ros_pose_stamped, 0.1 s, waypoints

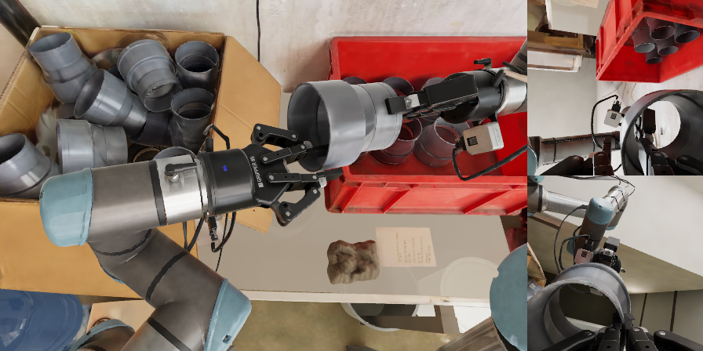R 436 -52 529, -32 92 24, -25 -32 91, 7. L 358 39 509, 32 -92 -24, 95 32 4, 32. Camera 169 111 890, 40 3 -91, 3 -100 -2
right_pose: {position: {x: 0.4360, y: -0.0516, z: 0.5290}, orientation: {x: -0.208, y: 0.582, z: 0.786, w: 0.005}}
right_gripper: {position: 0.0065}
left_pose: {position: {x: 0.3578, y: 0.0387, z: 0.5092}, orientation: {x: 0.468, y: 0.632, z: -0.349, w: 0.509}}
left_gripper: {position: 0.0318}

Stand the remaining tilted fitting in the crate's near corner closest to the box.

right_pose: {position: {x: 0.4748, y: -0.1262, z: 0.5104}, orientation: {x: -0.166, y: 0.664, z: 0.729, w: 0.006}}
right_gripper: {position: 0.0000}
left_pose: {position: {x: 0.3469, y: 0.1221, z: 0.5184}, orientation: {x: 0.472, y: 0.631, z: -0.348, w: 0.508}}
left_gripper: {position: 0.0322}
